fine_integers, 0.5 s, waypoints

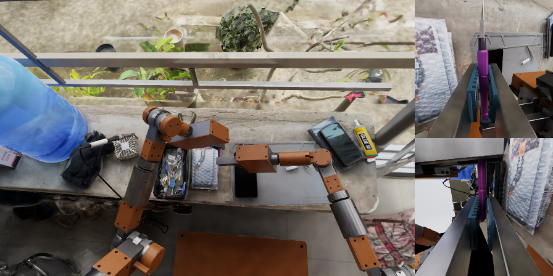R 501 79 121, 0 95 -31, 1 -31 -95, 7. L 555 88 116, 6 -50 -87, 2 -87 50, 8. Camera 304 33 870, 34 12 -93, 8 -99 -10
50133,7870,12137,-18892,-77,-23,668,55533,8836,11600,26207,434,698,778

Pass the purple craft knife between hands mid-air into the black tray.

50119,7861,12089,-18895,-111,16,3226,55543,8869,11612,26217,395,665,0
